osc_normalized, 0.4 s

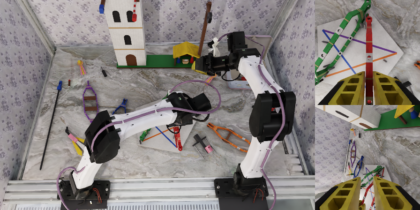R 435 -147 200, 25 81 -53, 23 -58 -78, 18. L 254 -60 113, 40 5 -91, 10 -99 -1, 10. Camera -152 2 953, 49 1 -87, -1 -100 -2

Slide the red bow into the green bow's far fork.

[0.000, 0.000, 0.000, 0.002, 0.003, 0.001, 0.62, 0.001, -0.003, -0.001, 0.000, 0.000, 0.000, 1.00]
